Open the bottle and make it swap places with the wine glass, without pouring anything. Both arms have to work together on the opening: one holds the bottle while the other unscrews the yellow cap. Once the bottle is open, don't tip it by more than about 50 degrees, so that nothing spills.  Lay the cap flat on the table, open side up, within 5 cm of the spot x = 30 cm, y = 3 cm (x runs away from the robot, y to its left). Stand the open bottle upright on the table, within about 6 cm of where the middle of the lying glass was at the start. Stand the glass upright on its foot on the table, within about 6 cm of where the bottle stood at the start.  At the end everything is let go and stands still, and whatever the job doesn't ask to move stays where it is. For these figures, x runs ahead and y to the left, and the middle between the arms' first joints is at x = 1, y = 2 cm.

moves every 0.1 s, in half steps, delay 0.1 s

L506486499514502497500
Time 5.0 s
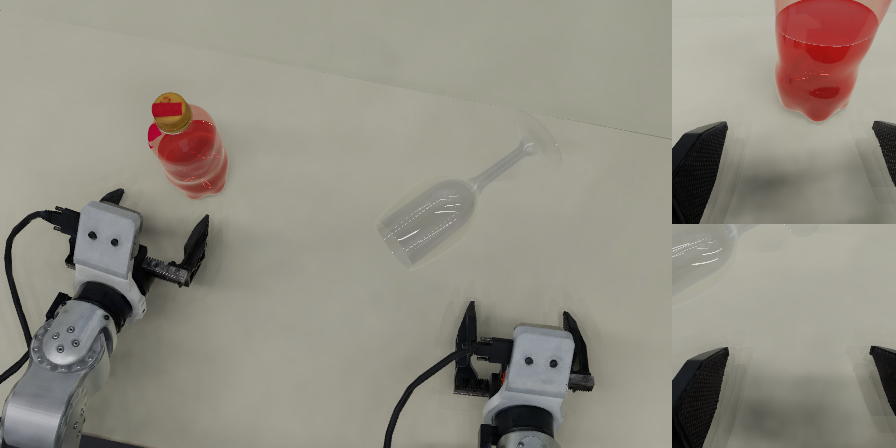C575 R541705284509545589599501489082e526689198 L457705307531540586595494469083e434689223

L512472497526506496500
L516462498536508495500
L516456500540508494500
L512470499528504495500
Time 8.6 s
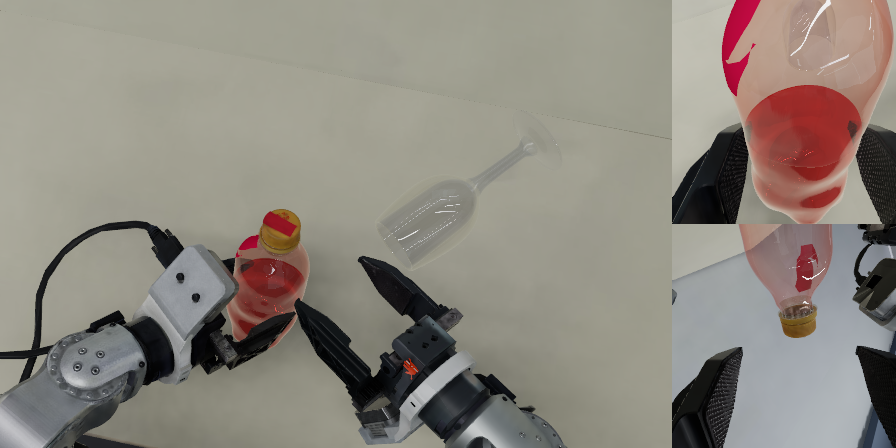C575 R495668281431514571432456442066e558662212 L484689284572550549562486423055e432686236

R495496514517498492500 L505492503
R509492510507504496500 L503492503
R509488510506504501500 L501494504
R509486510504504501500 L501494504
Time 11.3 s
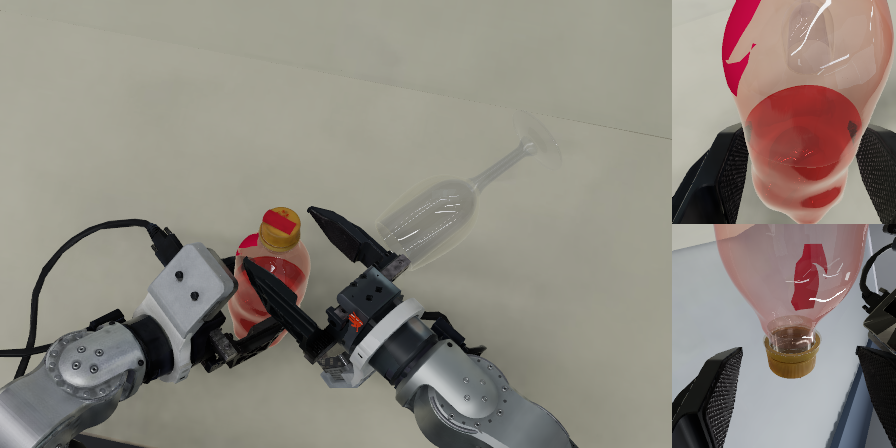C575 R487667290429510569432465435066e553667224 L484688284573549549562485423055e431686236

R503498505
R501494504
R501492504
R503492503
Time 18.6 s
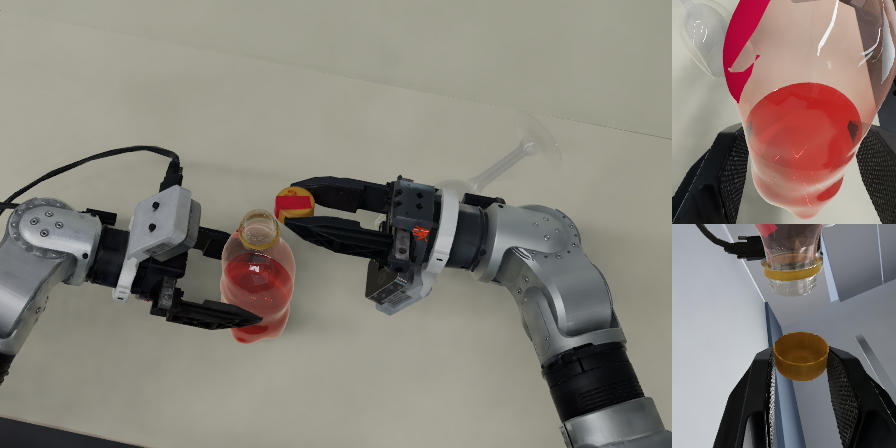C575 R491659293402489518489453413027e548655240 L478690284595532495506468406055e417673243

R524504480406512511490 L409486516524426504490
R519512479402512514490 L409480522528422505490
R513524476404518521490 L408482527528420505490
R504538476406524527490 L408484527528420505490
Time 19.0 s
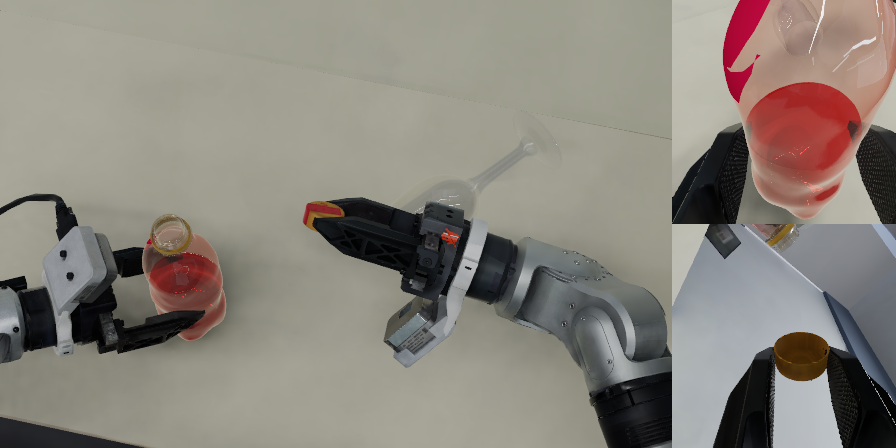C575 R496661291406498533485413453027e554652234 L462690286584534542550479416055e411676224

R500544475409528531490 L406486527529420507490
R499540478411530532490 L403490524528420512490
R499540480411532532490 L402494522524420513490
R499546480409532531490 L405496517524422513490
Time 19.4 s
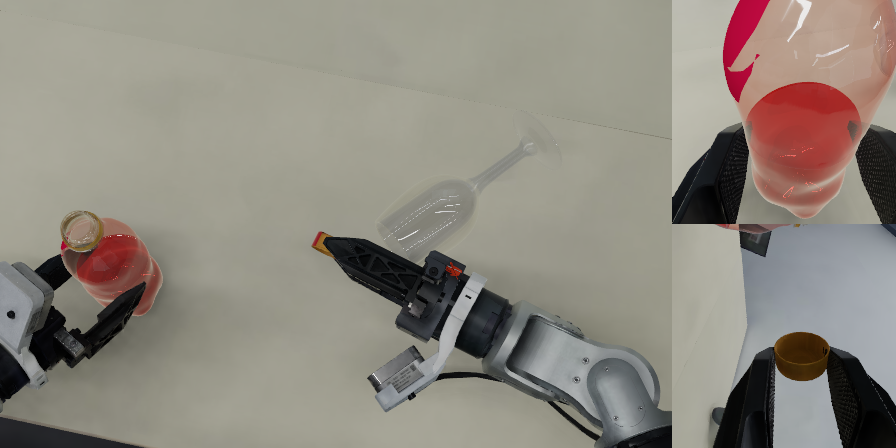C575 R496668287412504548495400500027e557655227 L449689290558529577581488443055e415678210

R498552482409532533490 L419498514519434512490
R496560484410534536490 L432500508515444513490
R493568487413540542490 L465500500509470510490
R489574490418544545490 L484502496504488507490
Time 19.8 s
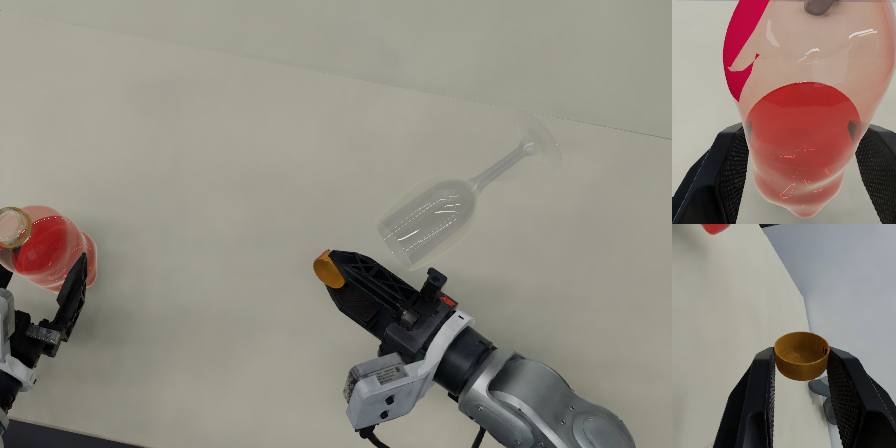C575 R496675286422516561520415548027e558657221 L436689293522522595597496478055e422681203

R486580493423546548490e482554484 L499502494
R483582496426550549490 L502502493
R485580499429552548490 L501504494
R486576501431552548490 L502504493
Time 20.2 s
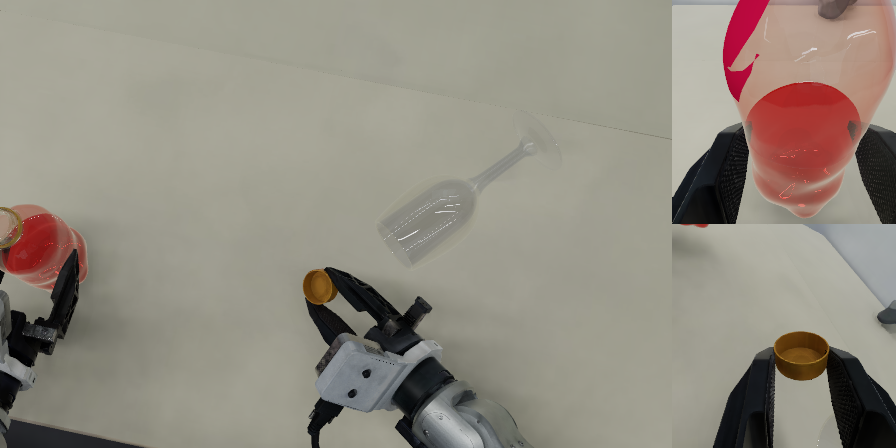C575 R494688286435525572557454568027e555665219 L435689293519521596598497481055e423682203

R487574497438546542490 L502504493
R489568497446540538490 L502504493
R497564497464526523490 L502504493
R499558496479516513490 L502504493
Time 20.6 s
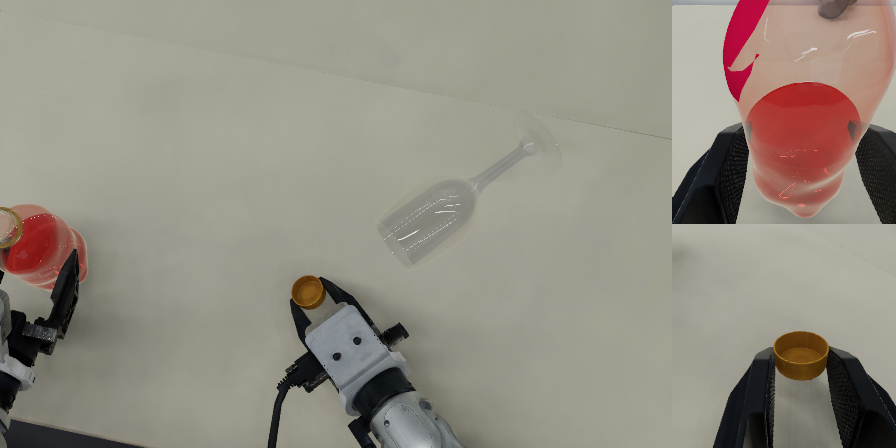C575 R492699287448537577581494558027e549673219 L435689293519521596598497481055e423682203

R501552496491506504490 L503502495
R496548493 L503500497
R498534490
R495518489
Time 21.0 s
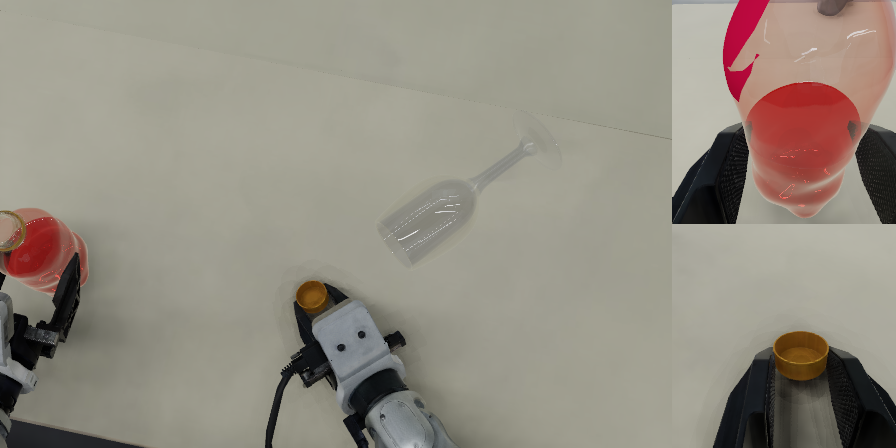C575 R493708288451540577585501553027e546677218 L435689293519521596598498481055e423681202

R493506489500498500518
R493506487500498500518
R493506487500498500516
R491504488
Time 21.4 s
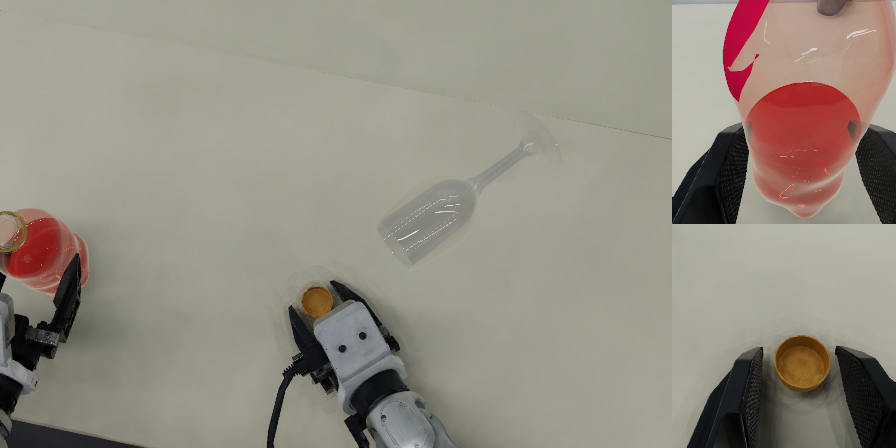C575 R493709288451540578585500553043e546677218 L435689292519521596598499481055e423681202

R491504490
R491504490
R491504490
R496480484
R499456480
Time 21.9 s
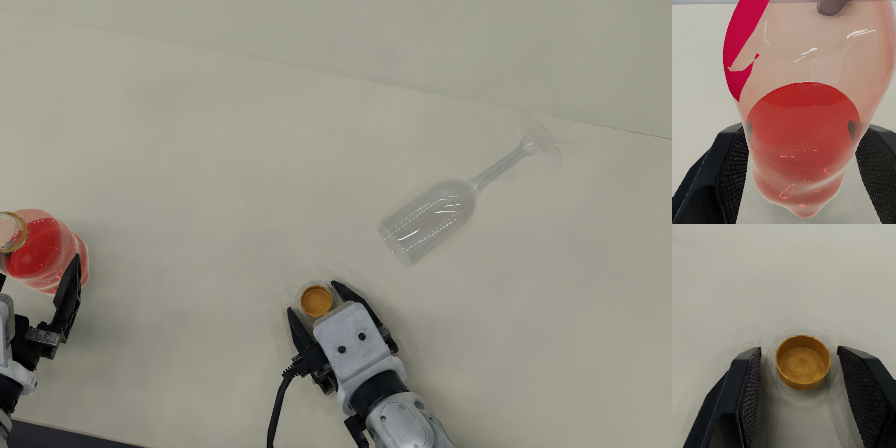C575 R493708288451540578584500554044e547676218 L435689292519521596598499481055e423681202

R505444486502492485537e523478501
R507448496507488469537e519472518
R521448509510478440524
R536446514511472421506
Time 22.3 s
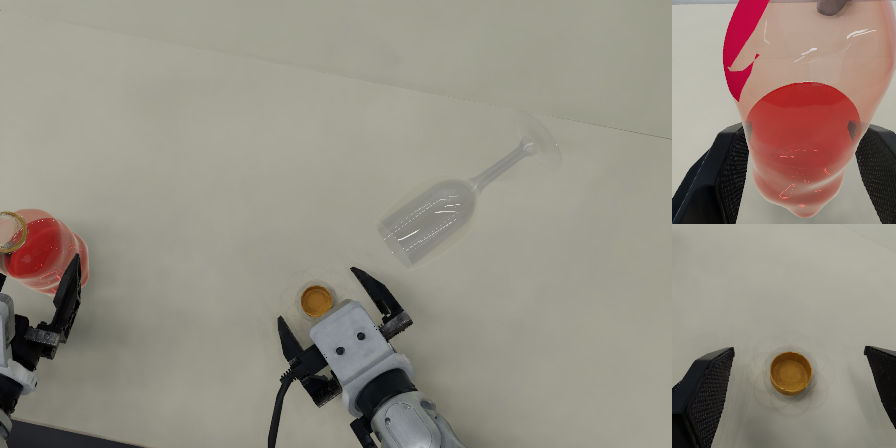C575 R494699287453544576581487557078e550671220 L435689292519521596598499481055e423681202

R549460515507464410500
R559478512502460407500
R568490518499458405500
R576494523499456405500
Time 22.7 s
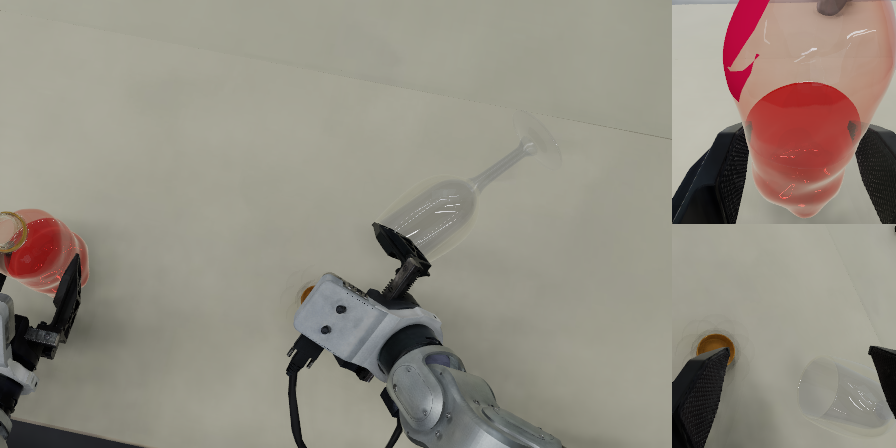C575 R501690292463561570548448571081e554656232 L435689292519521596598499481055e423681202

R578504526496454406500
R584512531494450407500
R581524536491446412500
R583530537487444415500
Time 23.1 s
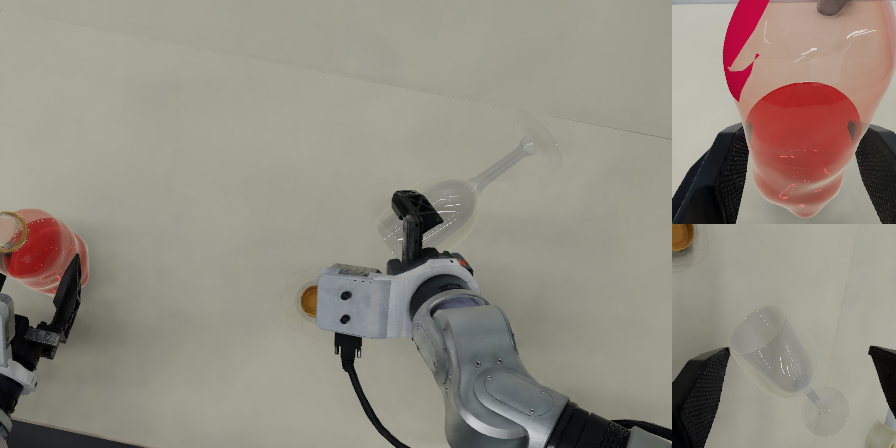C575 R512688297480577560493437578081e553640238 L435689292519521596598499481055e423681202

R570530532487452429500
R558524527490460443500
R539514517494478467500
R523504511500490484500
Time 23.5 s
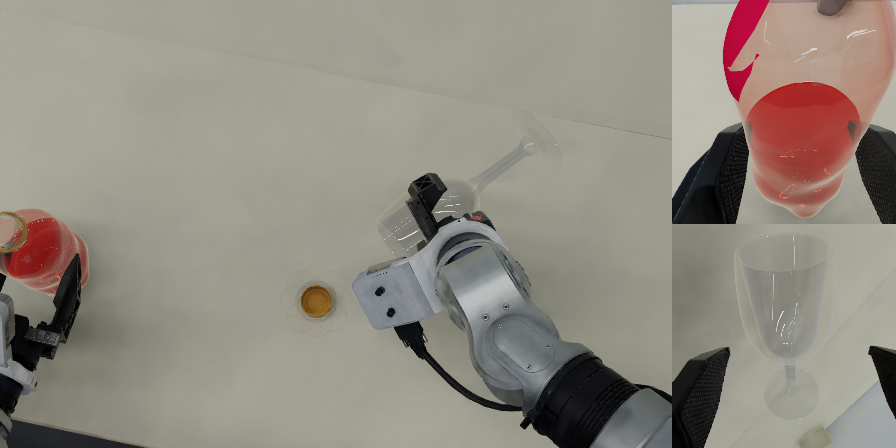C575 R521693301495586551450454573081e549635242 L435689292519521596598499481055e423681202

R510498508
R506494509
R506494507
R506494507
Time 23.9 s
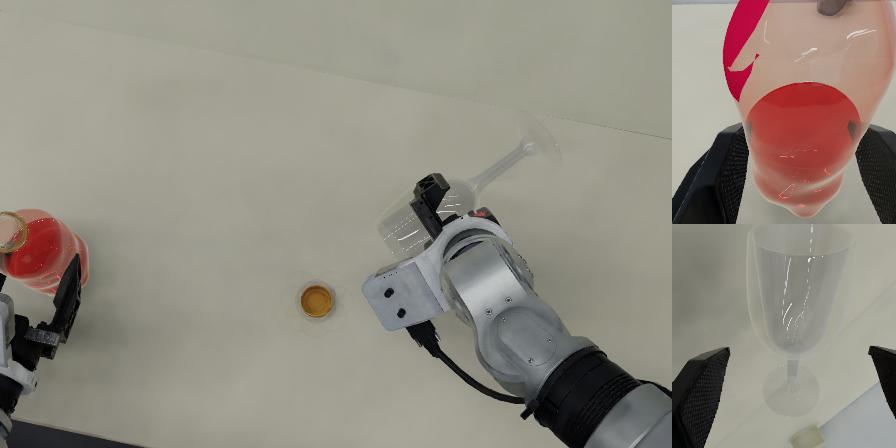C575 R523694301497587550446457572081e549634242 L435689292519521596598499481055e423681202

R506494509
R506494509
R506494507
R506494507
R506494507
R506494507
R506494509
R506496507
R505496505
R503496503
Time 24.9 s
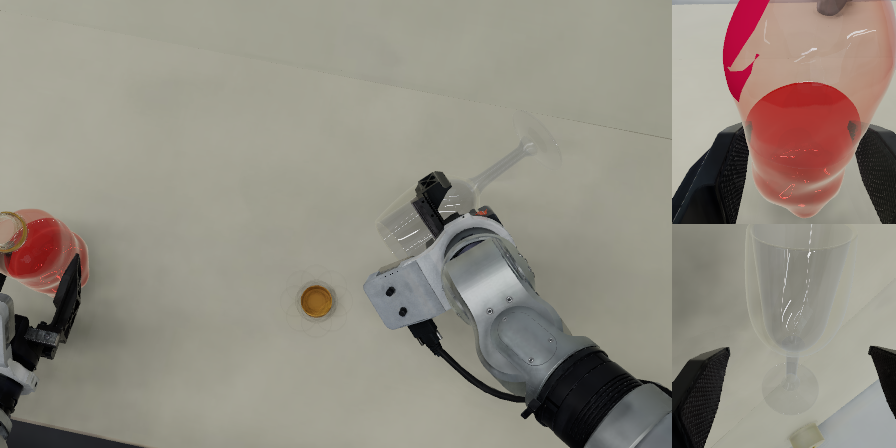C575 R523694302498586550446457572081e549635242 L435689292519521596598499481055e423681202

R503496503
R501498504
R501498504
R501498504
R501496504
R501498504
R501498504
R501498504
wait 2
R500512510
R500526518
R500540525
R504544526500502500500
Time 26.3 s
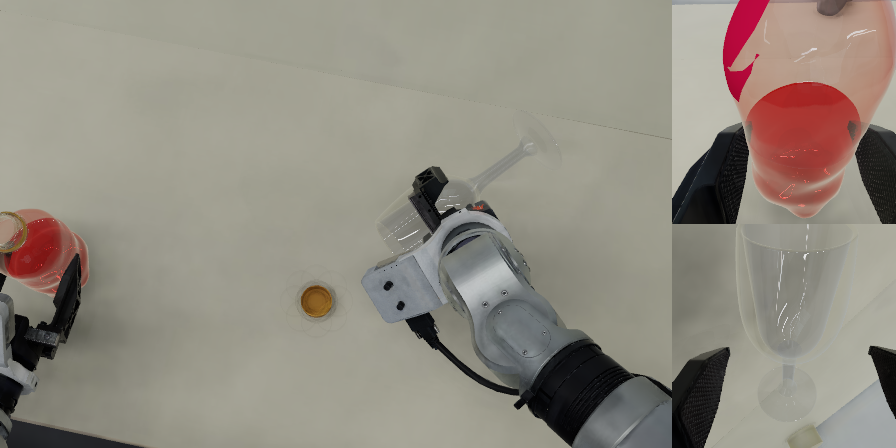C575 R522697305497586551445456571081e547637244 L435689292519521596598499481055e423681202

R506546525
R508544525500504498500
R508528517500504498460
R508512508500502498460
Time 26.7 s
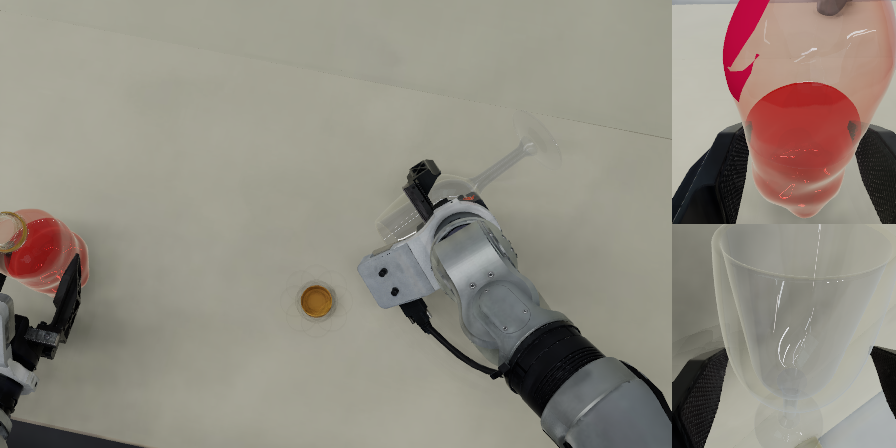C575 R522704308498586551446456572075e544641247 L435689292519521596598499481055e423681202

R509502502500502500460
R504502499500502500460
R504502499500502500460
R503502497500502500460
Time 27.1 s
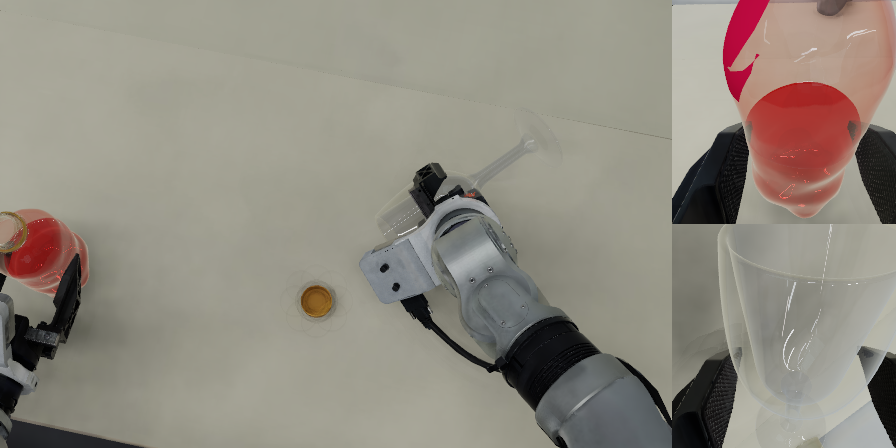C575 R523704309499586551446456572067e544642247 L435689292519521596598499481055e423681202

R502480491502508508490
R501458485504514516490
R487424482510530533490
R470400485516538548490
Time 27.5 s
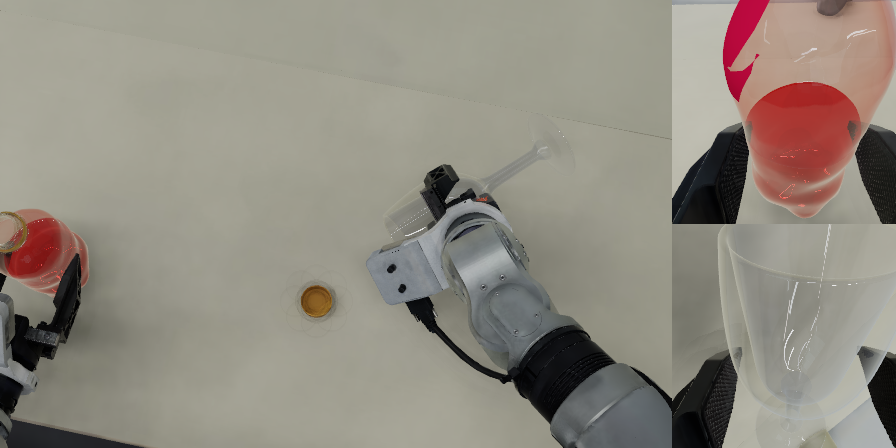C575 R525699307498584554456451575059e546640245 L435689292519521596598499481055e423681202

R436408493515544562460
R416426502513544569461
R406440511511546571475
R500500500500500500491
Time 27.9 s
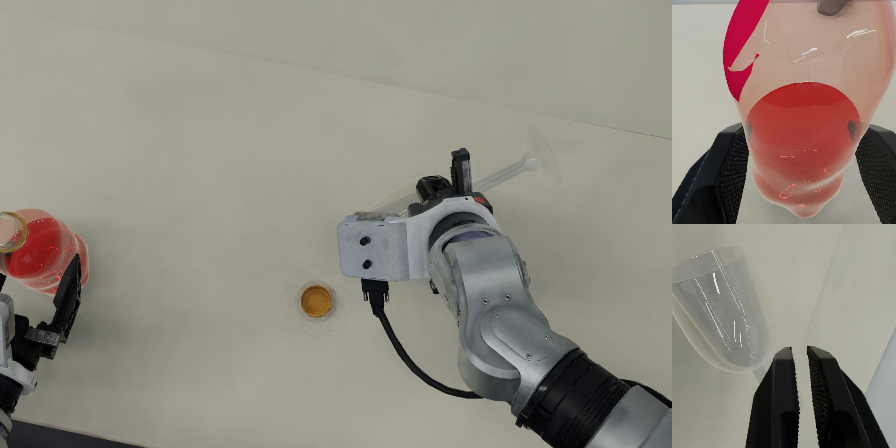C575 R515686308485576563493436576004e549638242 L435689292519521596598499481055e423681202

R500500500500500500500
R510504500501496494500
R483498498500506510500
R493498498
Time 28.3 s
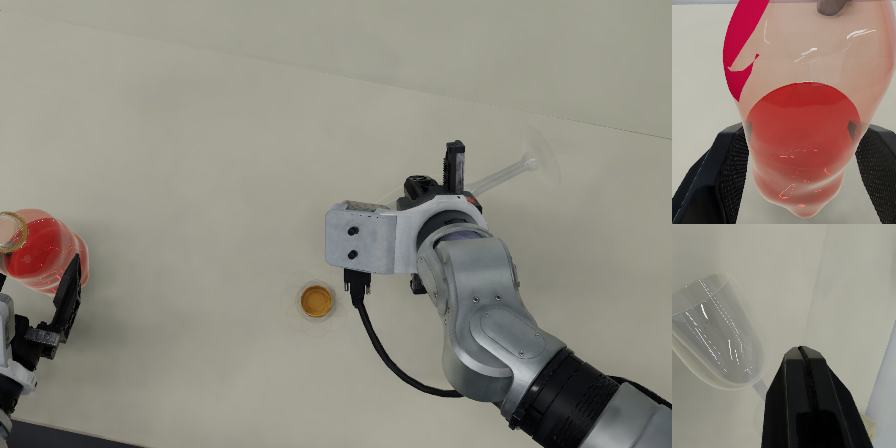C575 R513685308484575564498435576000e549639243 L435689292519521596598499481055e423681202

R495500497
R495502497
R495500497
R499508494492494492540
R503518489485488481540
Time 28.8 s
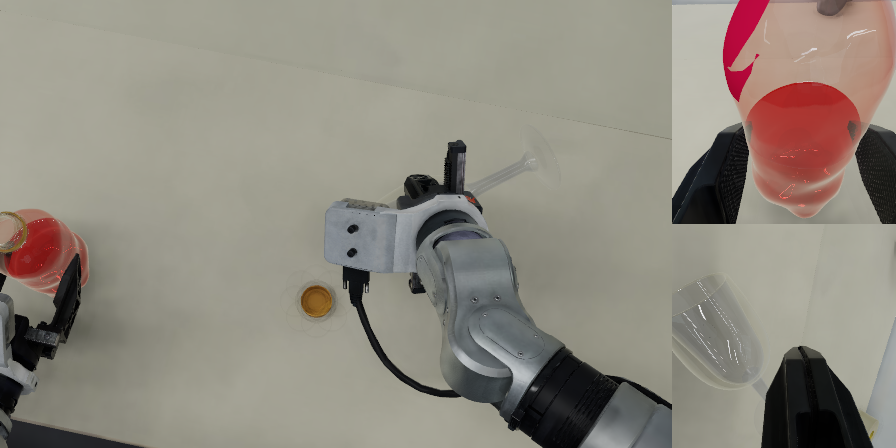C575 R513685308484576563498436576010e548639244 L435689292519521596598499481055e423681202

R511528485479480466540
R521534485475478457540
R522540482471474449539
R526542481469476448525
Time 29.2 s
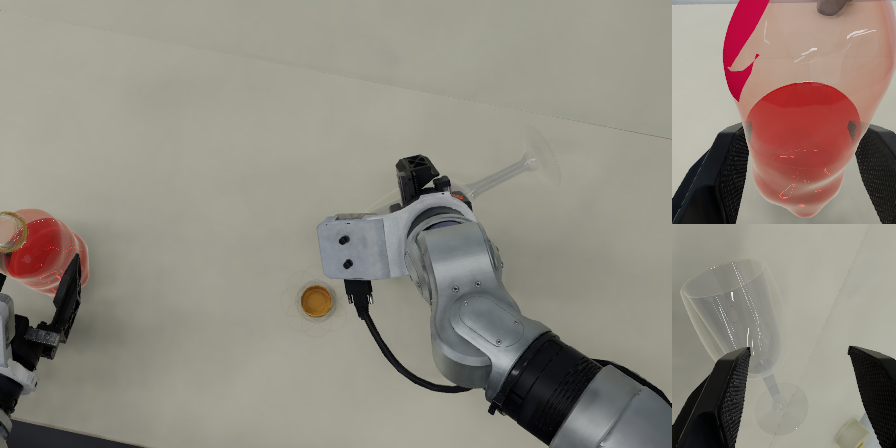C575 R514690306495586551474450583073e544636246 L435689292519521596598499481055e423681202

R527536483473480455509
R528528487476484463500
R521516493487490479500
R512506497495496489500
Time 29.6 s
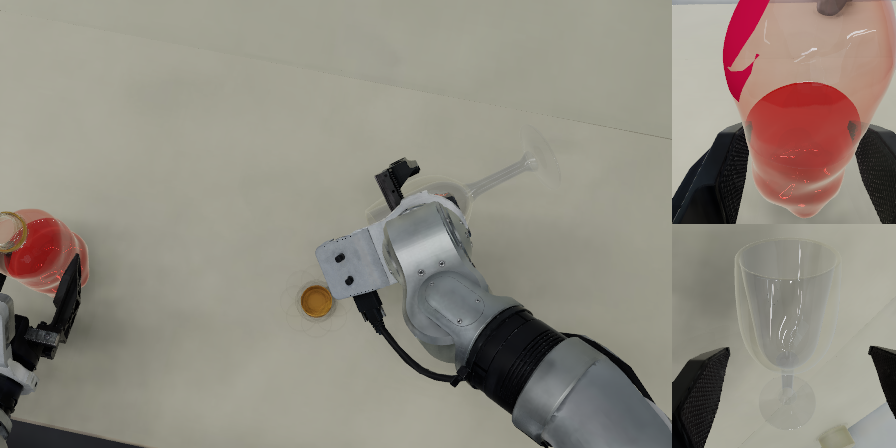C575 R517695303508592539457468584081e540635249 L435689292519521596598499481055e423681202

R508502498
R506500499
hold
hold
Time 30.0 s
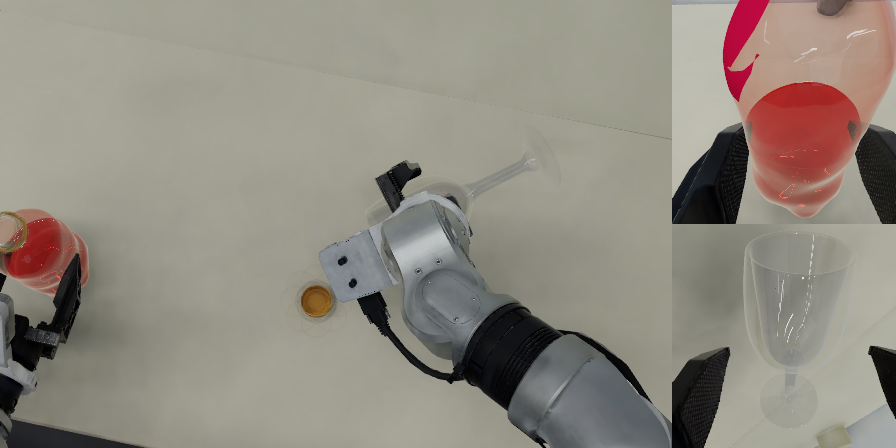C575 R517695303510592538455470584081e539635250 L435689292519521596598499481055e423681202

hold
hold
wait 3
R505518511
R509538520500504500500
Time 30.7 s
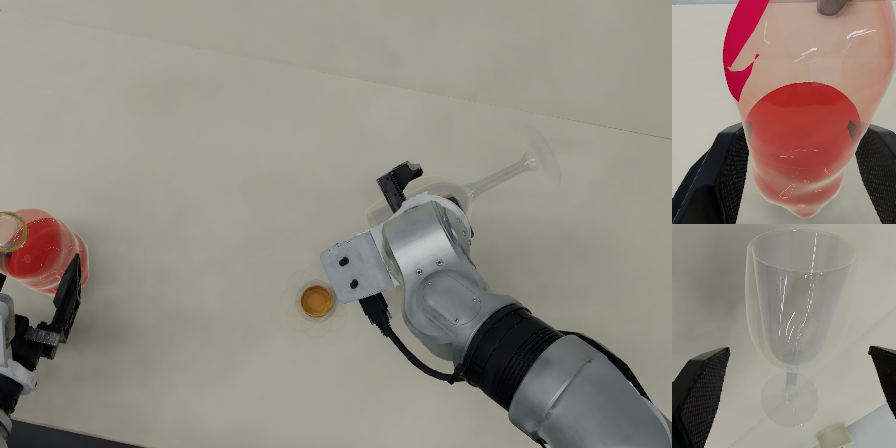C575 R518696303511592538455470584081e539635250 L435689292519521596598499481055e423681202

R513554528
R517556527500506500500
R515536519
R511516510
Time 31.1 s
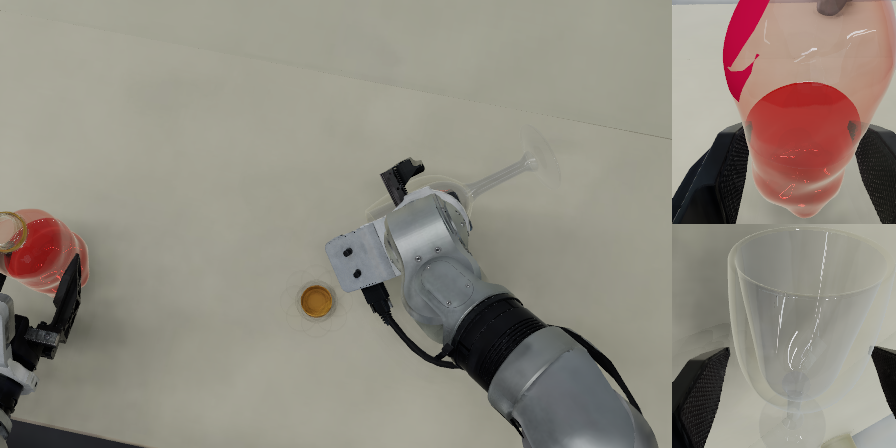C575 R519704307512592538457470585081e536641252 L435689292519521596598499481055e423681202

R507504502
R502506500
R502506500
R501506498
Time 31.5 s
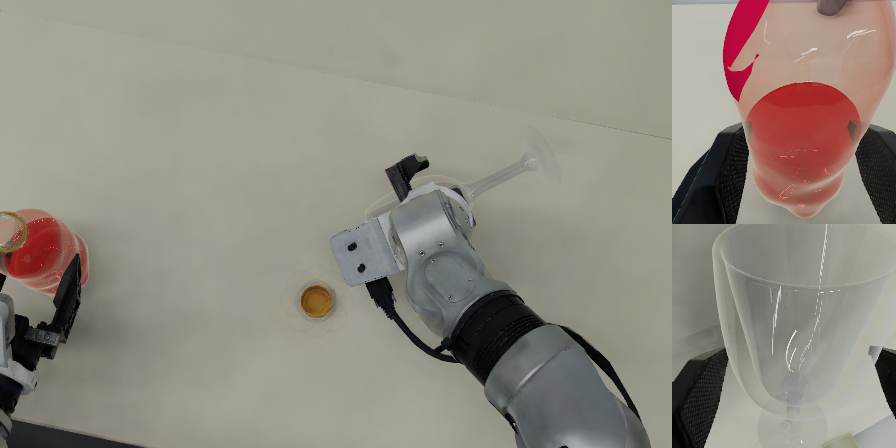C575 R520704308512592538457470585081e536642252 L435689292519521596598499481055e423681202

R500506498
R500506498
R499506496
R499506496
R500506498
R501506498
R501506498
R498510499
R496514501
R498514500
R500510500
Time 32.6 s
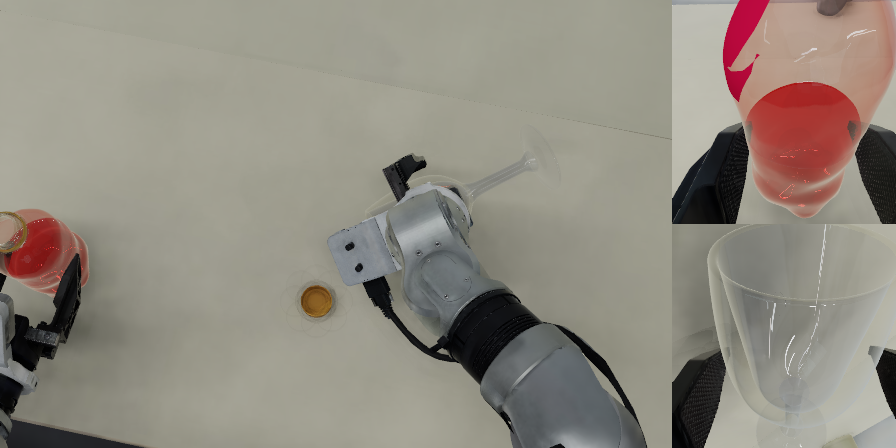C575 R519705308512592538457470585081e535642252 L435689292519521596598499481055e423681202

R502506500498502500460
R501506498498502500460
R501506498498500500460
R501506498498500500460
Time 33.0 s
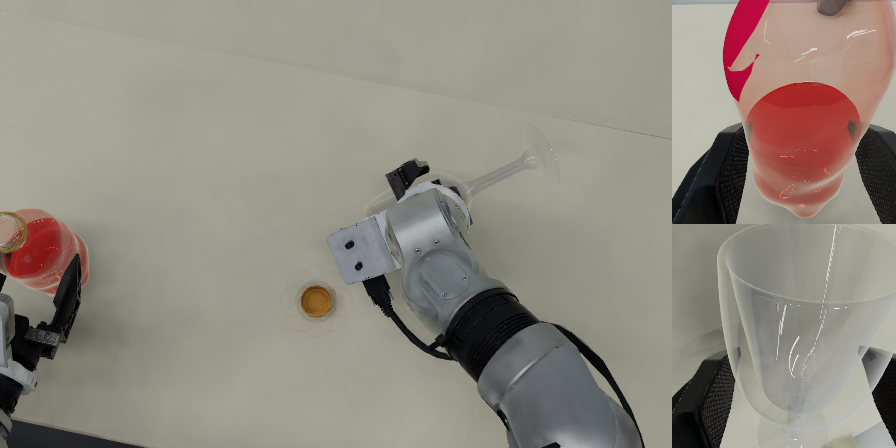C575 R520705308512592538457470585069e535643252 L435689292519521596598499481055e423681202

R501506498498500500460
R501506498
R501506496
R499506496
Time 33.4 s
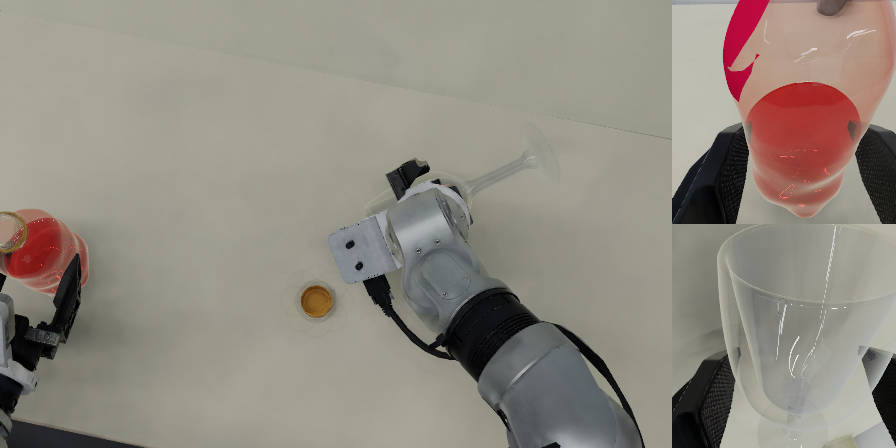C575 R520705308512592538457470585069e535642252 L435689292519521596598499481055e423681202

R499506496
R501506496
R501506496
R501506496
R499506496
R499506496
R499506496
R501506496
R501506496
R499506496
R498482492504508507490
R497460486509516512490
R480424484518528531490
R461394491527538543490
R438396501530542556490
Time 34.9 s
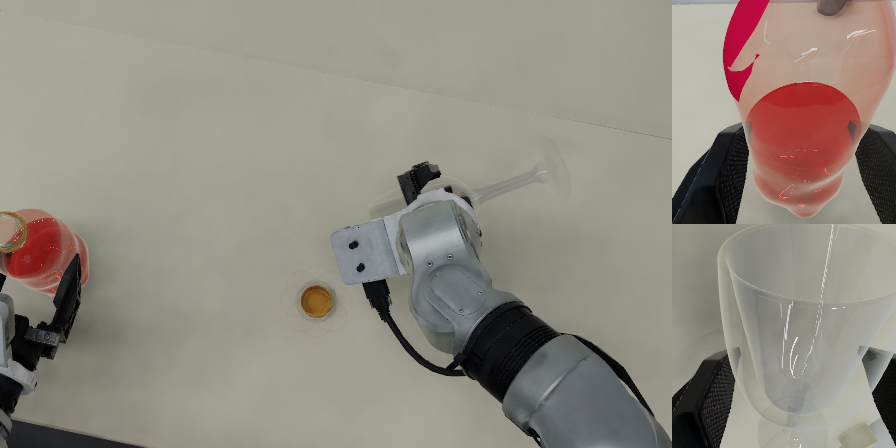C575 R519696306507590544476459588069e540640250 L435689292519521596598499481055e423681202

R418410512532542564490
R410420520531544569490
R415420521532546570490
R411422524530544571490
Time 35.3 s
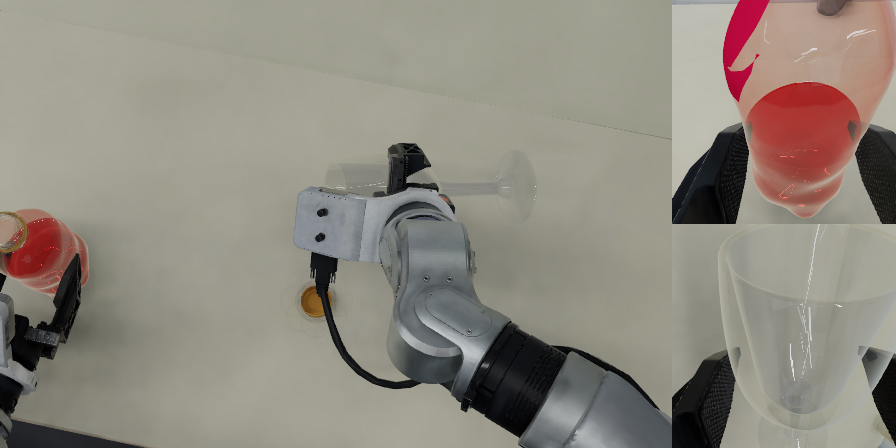C575 R506684308488580559518444581069e541643249 L435689292519521596598499481055e423681202

R414422525530544573490
R412428526526542574490
R412436526525540576490
R410450526521536579490
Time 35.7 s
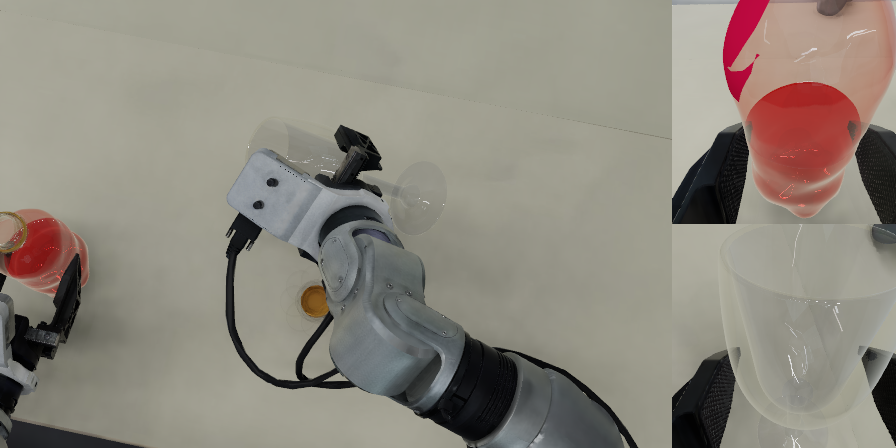C575 R489676310473564573559451564069e532656250 L435689292519521596598499481055e423681202

R412462528518534580490
R415470529518532580490
R411476530518528580490
R422480525515522568490
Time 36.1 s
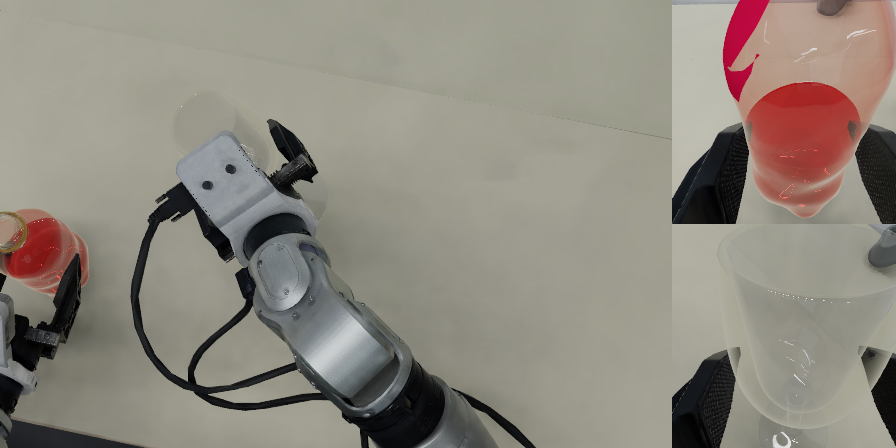C575 R475675313464547580584478550069e519668247 L435689292519521596598499481055e423681202

R433478521514518556490e437528468
R460476512512510532490e460514481
R479478505510504516490
R494478501509500504490
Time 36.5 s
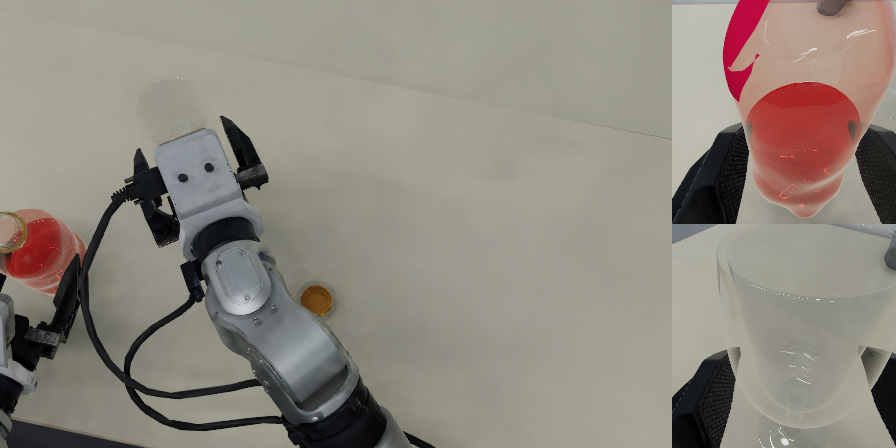C575 R466676316462534586592502540069e509674242 L435689292519521596598499481055e423681202

R489480498507498502490
R489480497507498502490
R489480497507496502490
R486480495507496502490
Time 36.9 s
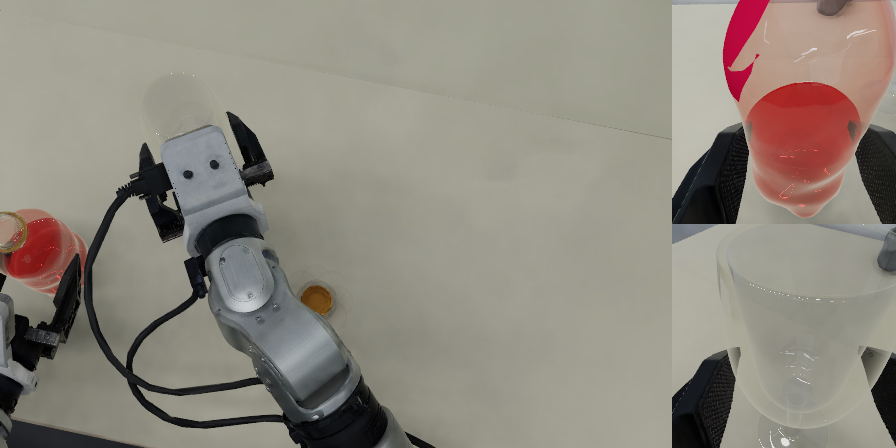C575 R467676317463533587592501539069e509674242 L435689292519521596598499481055e423681202

R486480495507496504490
R484478496507496504490
R484478494507496504490
R484478494507496502490
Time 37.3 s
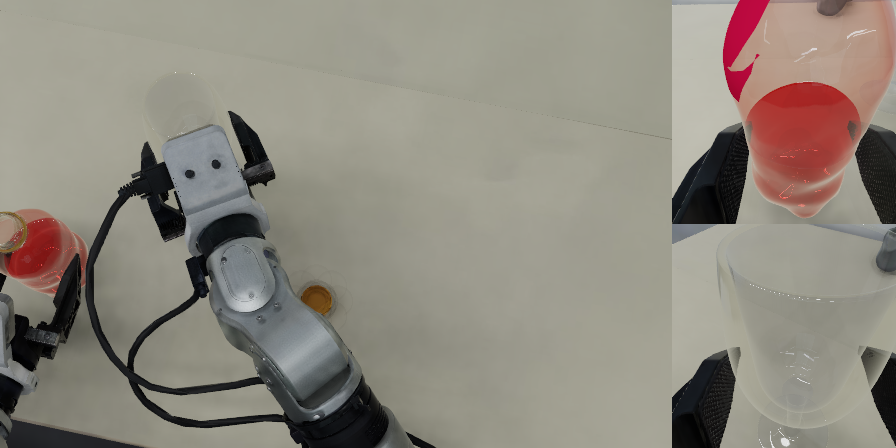C575 R467676317463533587592501539069e509674242 L435689292519521596598499481055e423681202

R484478494507496502490
R484480494507496502490
R484478494507496504490
R484478494507496504490
R477490499509494504490
R473504507509494502490
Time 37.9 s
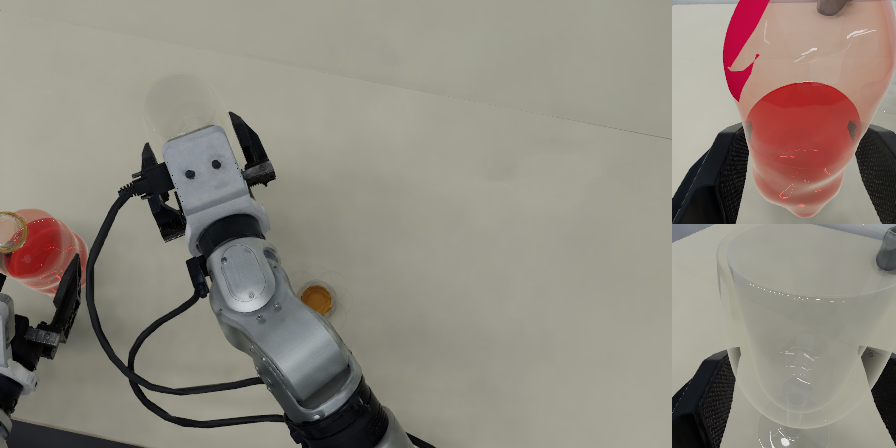C575 R468676317463533587592501538069e509674242 L435689292519521596598499481055e423681202

R471514509509494502490
R473516509509494502490
R474506502511494503490
R477504497509494504490
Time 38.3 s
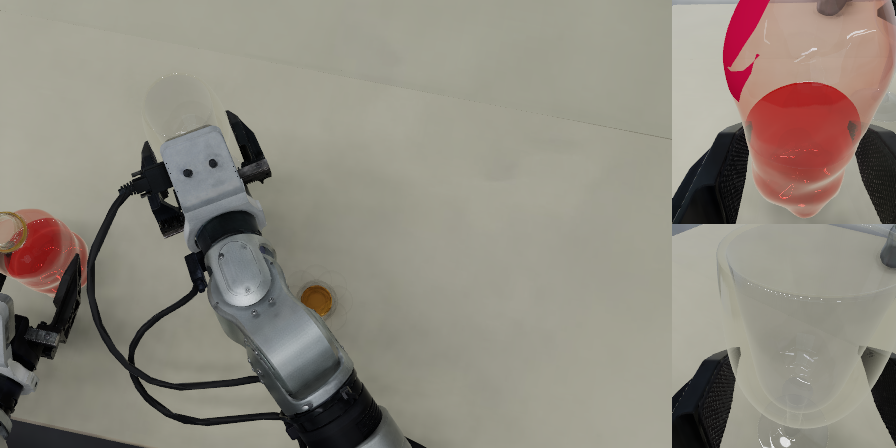C575 R466681319463532587592500539069e509674241 L435689292519521596598499481055e423681202

R480494495507494502490
R482490494505494503490
R484490492502494501514
R484490492504494501514
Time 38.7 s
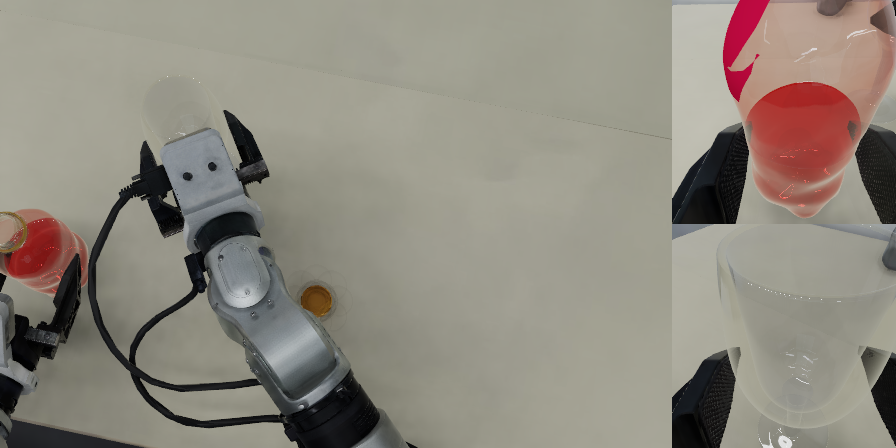C575 R466682320462530588592500539069e509675241 L435689292519521596598499481055e423681202

R484490492502496501512
R484488494
R484488494
R486488493504496501500
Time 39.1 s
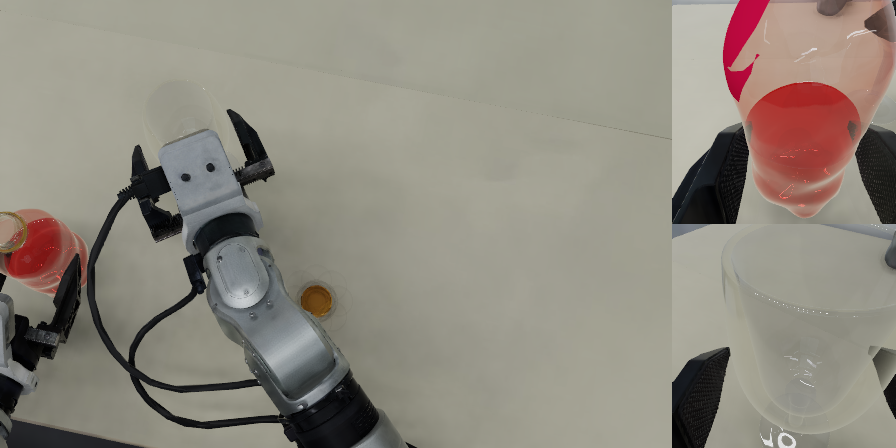C575 R465683319462531587592500540081e509675241 L435689292519521596598499481055e423681202

R486486493504496501500
R491486482505496503500
R496486468505496503500
R501482452505494503500
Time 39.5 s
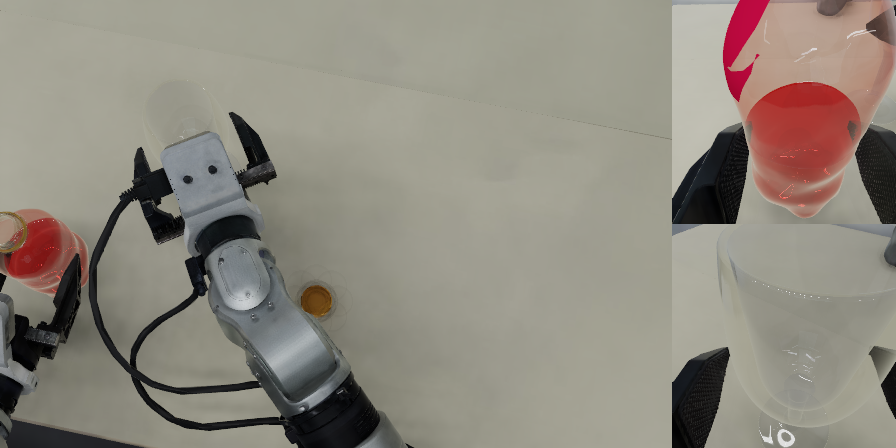C575 R466683318463531587592500539081e509676240 L435689292519521596598499481055e423681202

R503478446506494501500
R506474439505494503500
R504470433505494503500
R526466422503500503500 L527500493500510500490
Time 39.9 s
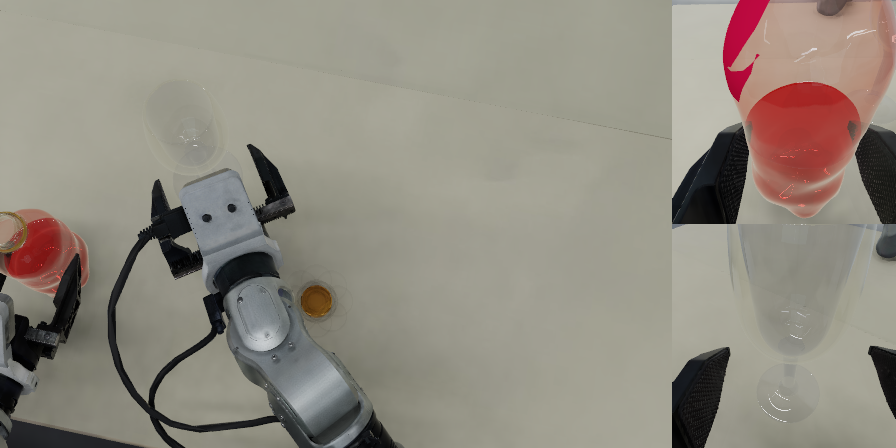C575 R470683310463532587592500539081e513681234 L435689292519521596598499481055e423681202

R550466411503506503500 L555500489498522500490
R584470422503518503500 L602498479498540500490
R606474437503526503500 L634496473496554501490
R621482448503530503500 L659500475496560501490
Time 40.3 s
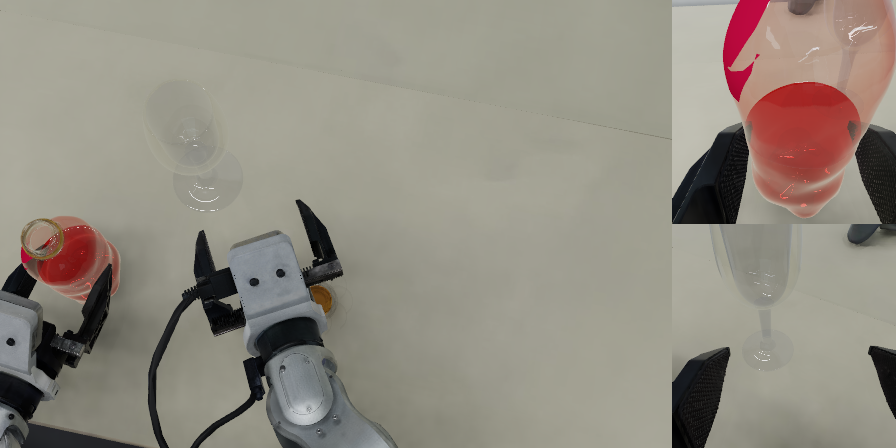C575 R486681297474533591596500528081e518687223 L448689290537522590593499463055e422682204

R626486453503532503500 L668500479496560501490
R628486452505532503500 L669504493494556501490
R626486453505532503500 L667508502493552504490e524526614
R626488451505532503500 L664514513491548504490
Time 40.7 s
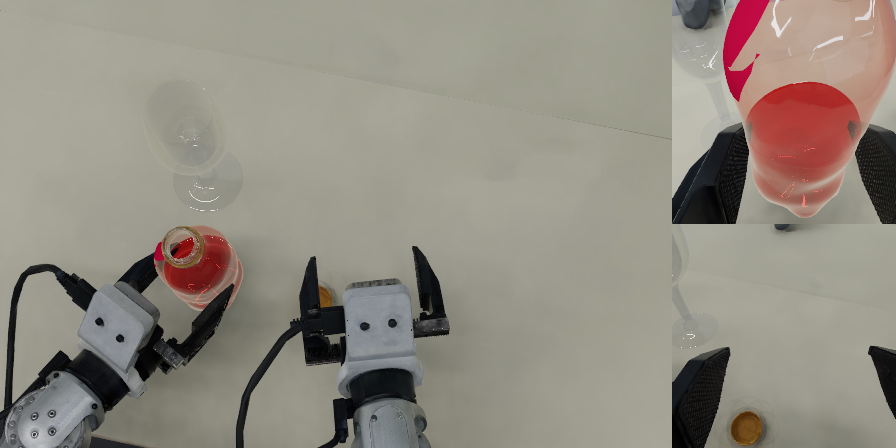C575 R508681290492534594600499508081e523689213 L473687289563521575577499436055e423684215

R624488451505530503500 L660524516489544507490
R627492448505530503500 L658524531489538505490
R627490448507528502500 L653524543491534504490
R621490450509526502500 L637526563493526506490
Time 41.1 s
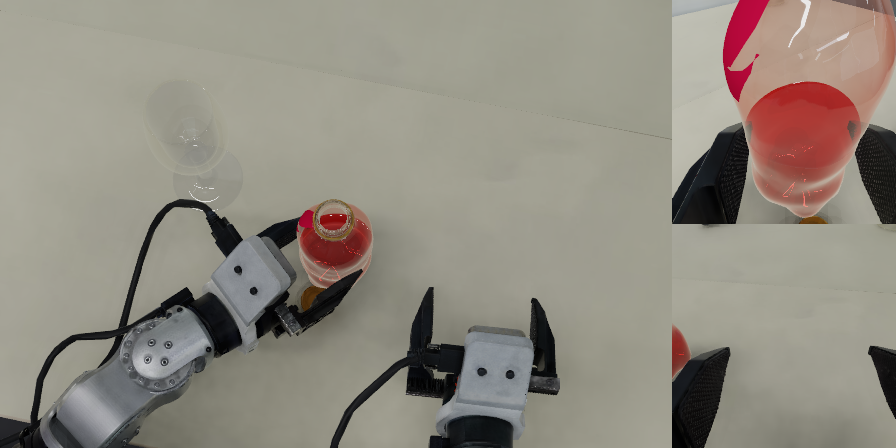C575 R532682281512534593599500487081e528688202 L501687294579524556558498419055e434686237

R616490451508524500500 L625526574497518505490
R593492461506520501500 L598520571499512504490
R575496469504516501500e520484462 L578516557499508502490
R537496483502508501500e516488473 L541510533
